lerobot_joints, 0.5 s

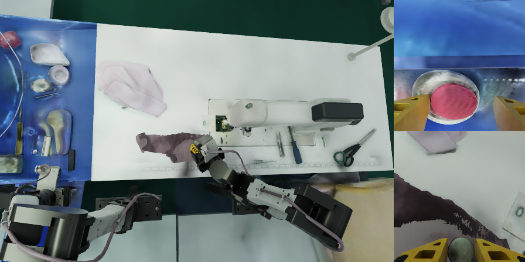R joints 58 89 11 39 21 15, 209 1 30, 69 44 -58, 55 -84 0, 23. L joints 79 109 42 -25 1 79, 48 476 -58, 0 -3 -100, 0 -100 3, 54. Camera 147 197 936, 12 -21 -97, -2 -98 21
{"right_j1.pos": 58.4, "right_j2.pos": 88.5, "right_j3.pos": 11.2, "right_j4.pos": 39.0, "right_j5.pos": 21.0, "right_j6.pos": 14.9, "right_grip.pos": 24, "left_j1.pos": 78.6, "left_j2.pos": 108.6, "left_j3.pos": 42.1, "left_j4.pos": -25.3, "left_j5.pos": 0.5, "left_j6.pos": 78.7, "left_grip.pos": 58}

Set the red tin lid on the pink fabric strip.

{"right_j1.pos": 58.3, "right_j2.pos": 88.8, "right_j3.pos": 9.7, "right_j4.pos": 38.8, "right_j5.pos": 20.9, "right_j6.pos": 13.9, "right_grip.pos": 19, "left_j1.pos": 78.8, "left_j2.pos": 109.1, "left_j3.pos": 42.4, "left_j4.pos": -24.7, "left_j5.pos": 0.6, "left_j6.pos": 79.0, "left_grip.pos": 59}
